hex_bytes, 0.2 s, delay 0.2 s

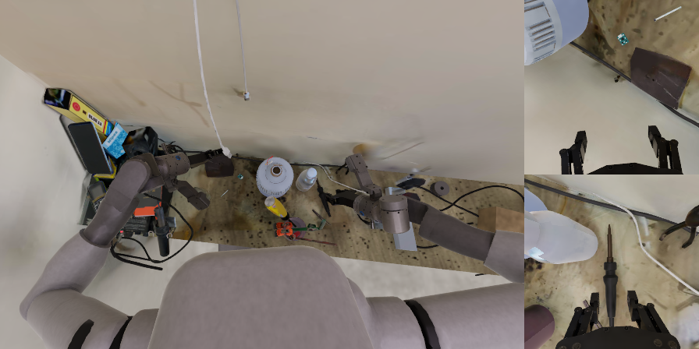R 233 841 153, -30 89 34, 93 20 31, 34. L -153 772 258, 42 81 41, -83 53 -19, 72. Camera 924, 0 97 25, 100 0 0

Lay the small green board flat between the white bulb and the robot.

8008008008008008008868E47BC96174D85FA81000
